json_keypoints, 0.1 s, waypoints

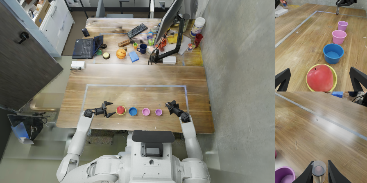R 503 -185 138, 69 57 -44, 63 -77 0, 20. L 443 294 165, 33 -89 -31, -94 -34 0, 88. Camera 74 52 1414, 39 2 -92, 3 -100 -1
{"right": {"points": [419.9, -253.6, 190.6, 490.4, -169.6, 137.9, 515.8, -200.7, 137.8]}, "left": {"points": [403.9, 401.2, 201.3, 392.3, 275.3, 164.7, 493.9, 312.5, 164.5]}}

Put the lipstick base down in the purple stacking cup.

{"right": {"points": [387.6, -214.9, 189.7, 450.8, -126.4, 136.8, 472.4, -146.6, 136.9]}, "left": {"points": [404.5, 401.2, 200.3, 391.5, 275.0, 163.8, 494.8, 311.9, 164.5]}}
